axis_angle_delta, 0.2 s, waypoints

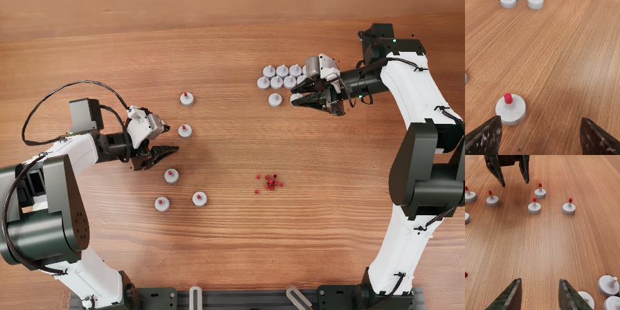R 415 -113 150, 1 90 -44, 100 -2 -1, 28. L 355 172 71, 31 -81 -50, -92 -40 7, 56. Camera 27 9 911, 32 2 -95, -1 -100 -3

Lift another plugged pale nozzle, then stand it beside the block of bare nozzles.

right position: -3.2 4.5 -0.5; rotation: 0.32 -0.08 0.94 4.7; gripper: 2.6
left position: 3.1 5.7 1.2; rotation: -0.26 -0.96 0.02 4.1
